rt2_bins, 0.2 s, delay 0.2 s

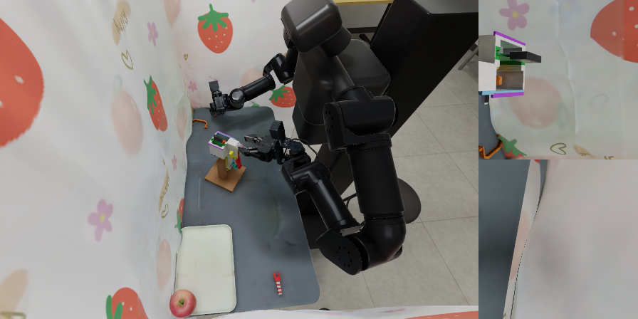R 357 -399 23, 8 -51 -85, -99 -16 0, 38. L 252 46 279, 81 -52 -25, -54 -84 0, 49. Camera 323 575 956, -5 -56 -83, -100 10 0

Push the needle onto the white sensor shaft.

0 128 128 128 128 128 128 163 128 128 128 128 128 128 139
